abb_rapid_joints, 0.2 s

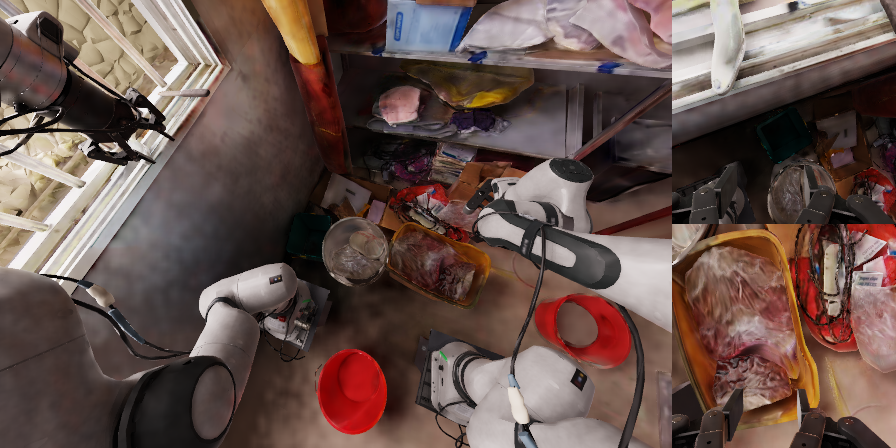R joints 63 -11 -58 -149 -9 140 -53, 420 -254 579, -4 7 -100, 90 -42 -7, 49. L joints 36 -47 3 -114 1 81 -32, 225 513 1038, 18 14 -97, 93 -35 13, 60. Camera 76 -5 1346, 28 27 -92, 34 -93 -17
T_ROB_R: MoveAbsJ [63.2,-11.2,-57.8,-148.6,-9.0,139.9,-52.6], vmax, fine, tool0;
T_ROB_R: g_MoveTo 49.2;
T_ROB_L: MoveAbsJ [36.2,-46.5,3.0,-114.3,1.4,80.8,-31.6], vmax, fine, tool0;
T_ROB_L: g_MoveTo 59.6;

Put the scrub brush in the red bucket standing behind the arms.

T_ROB_R: MoveAbsJ [63.2,-11.2,-57.8,-148.6,-8.9,139.9,-52.6], vmax, fine, tool0;
T_ROB_R: g_MoveTo 49.7;
T_ROB_L: MoveAbsJ [40.5,-28.9,2.8,-89.9,5.6,69.8,-36.8], vmax, fine, tool0;
T_ROB_L: g_MoveTo 60.0;
